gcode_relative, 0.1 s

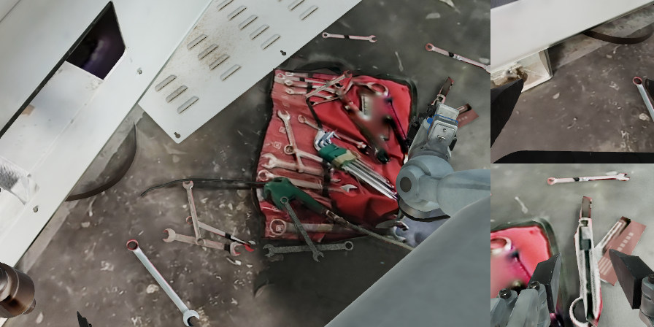R 356 -647 72, 40 -71 -58, -87 -49 0, 45. L 425 200 249, 81 -14 -57, -16 -99 2, 101. Camera 99 71 1202, 34 -27 -90, -62 -78 0

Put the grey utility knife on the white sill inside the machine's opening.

T1 G91 G1 X0.1 Y-2.5 Z-2.0 A0.0 B0.0 C0.0 S45.8
